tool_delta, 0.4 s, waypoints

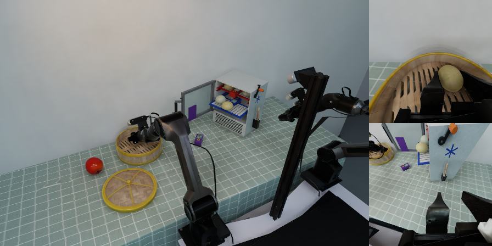R 446 640 969, -50 66 56, 74 0 67, 52. L -222 792 1020, -38 57 73, 89 0 46, 54. Camera 841, 0 58 82, 100 0 0

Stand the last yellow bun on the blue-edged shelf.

R500500500500500500501 L498500500500499500493
